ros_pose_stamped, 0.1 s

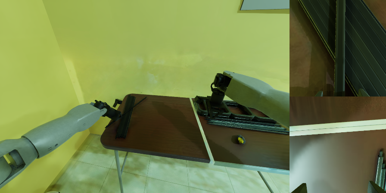R 667 -323 146, 0 1 -100, 97 -23 0, 53. L 797 241 27, 53 -37 -77, -58 -82 -1, 30. Base. Camera 149 60 583, 86 -1 -52, -1 -100 -1
right_pose: {position: {x: 0.6667, y: -0.3226, z: 0.1465}, orientation: {x: -0.785, y: -0.619, z: -0.003, w: 0.001}}
right_gripper: {position: 0.0531}
left_pose: {position: {x: 0.7975, y: 0.2413, z: 0.0271}, orientation: {x: 0.895, y: -0.285, z: 0.327, w: 0.101}}
left_gripper: {position: 0.0303}
base: {forward: 0.0000, left: 0.0000, turn_left: 0.000}

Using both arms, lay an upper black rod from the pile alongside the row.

right_pose: {position: {x: 0.6668, y: -0.3226, z: 0.1467}, orientation: {x: -0.785, y: -0.620, z: -0.004, w: 0.002}}
right_gripper: {position: 0.0544}
left_pose: {position: {x: 0.7992, y: 0.2421, z: 0.0306}, orientation: {x: 0.895, y: -0.285, z: 0.329, w: 0.100}}
left_gripper: {position: 0.0304}
base: {forward: 0.0000, left: 0.0001, turn_left: 0.001}
